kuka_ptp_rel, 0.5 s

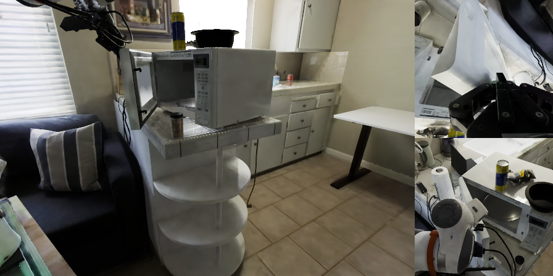R joints 15 -30 0 -135 -2 137 0, 503 138 282, 49 13 -86, -27 96 0, 1. Camera 59 -628 271, 73 58 -36, 62 -78 -1

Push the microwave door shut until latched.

PTP_REL {A1 -4.02, A2 5.57, A3 -2.26, A4 2.27, A5 -1.35, A6 7.88, A7 1.18}
GRIP(0.4)
